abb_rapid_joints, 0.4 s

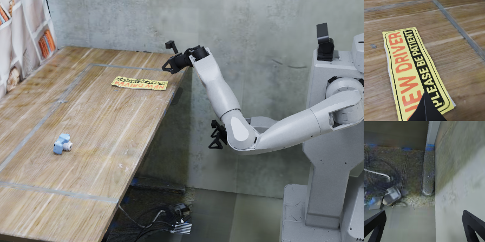R joints 5 -9 -1 97 -1 -41 1, 600 -300 -446, 78 -8 -62, 1 -99 14, 89. L joints 69 21 -47 -88 92 53 -53, 791 -14 96, 83 -28 -49, -31 -95 0, 0. Torso joints -625. Base. Camera 273 2056 1019, 18 -85 -49, -98 -21 0
T_ROB_R: MoveAbsJ [5.1,-9.4,-0.6,96.7,-0.6,-40.6,0.6], vmax, fine, tool0;
T_ROB_R: g_MoveTo 89.0;
T_ROB_L: MoveAbsJ [69.1,20.6,-47.4,-87.6,92.1,53.5,-52.7], vmax, fine, tool0;
T_ROB_L: g_MoveTo 0.0;
Set_torso [-625.0];
Set_base [0.0,0.0,0.0];

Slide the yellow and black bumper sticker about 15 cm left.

Set_base [20.0,0.0,0.0];
